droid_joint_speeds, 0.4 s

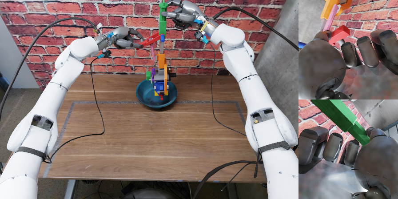R joints 12 -25 -37 -53 31 4 26, 778 -30 575, -1 100 0, -100 -1 0, 23, tips -19 -139 246, -17 -172 247, -3 -137 150, 18 -140 143, 34 -151 127. L joints -7 30 38 -62 -4 1 -22, 780 56 428, 4 -84 -55, 100 3 1, 18, tips -43 152 235, -42 177 235, -19 146 142, 0 150 131, 19 159 122. Camera 41 8 890, 66 1 -75, 2 -100 0

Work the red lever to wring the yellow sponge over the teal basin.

[-0.01, -0.01, 0.00, -0.02, 0.01, -0.01, 0.00, 1.00, 0.000, 0.000, 0.000, 0.000, 0.000, 0.000, 0.000, 0.000, 0.000, 0.000, 0.000, 0.000, 0.000, 0.000, 0.000, 0.13, -0.10, -0.06, 0.13, -0.10, -0.19, 0.14, 1.00, 0.000, 0.000, 0.000, 0.000, 0.000, 0.000, 0.000, 0.000, 0.000, 0.000, 0.000, 0.000, 0.000, 0.000, 0.000]
